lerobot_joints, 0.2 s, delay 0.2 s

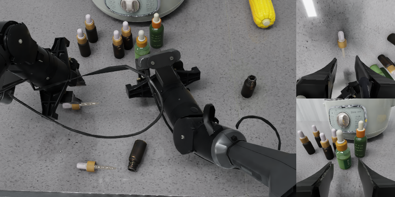R joints 35 118 -70 31 -30 -14, 484 8 43, 88 37 -30, 36 -93 -8, 42. L joints -15 104 -89 -16 63 -96, 396 148 68, 20 -29 -94, 97 -6 22, 31. Camera 11 -15 690, 51 4 -86, 3 -100 -2
{"right_j1.pos": 34.7, "right_j2.pos": 117.8, "right_j3.pos": -69.9, "right_j4.pos": 31.5, "right_j5.pos": -30.1, "right_j6.pos": -14.5, "right_grip.pos": 43, "left_j1.pos": -14.7, "left_j2.pos": 104.5, "left_j3.pos": -88.6, "left_j4.pos": -15.8, "left_j5.pos": 62.7, "left_j6.pos": -95.6, "left_grip.pos": 31}

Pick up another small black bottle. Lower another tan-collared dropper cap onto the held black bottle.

{"right_j1.pos": 32.0, "right_j2.pos": 107.3, "right_j3.pos": -67.2, "right_j4.pos": 18.8, "right_j5.pos": -6.2, "right_j6.pos": 6.0, "right_grip.pos": 35, "left_j1.pos": -13.7, "left_j2.pos": 106.5, "left_j3.pos": -87.6, "left_j4.pos": -14.7, "left_j5.pos": 62.5, "left_j6.pos": -107.0, "left_grip.pos": 30}
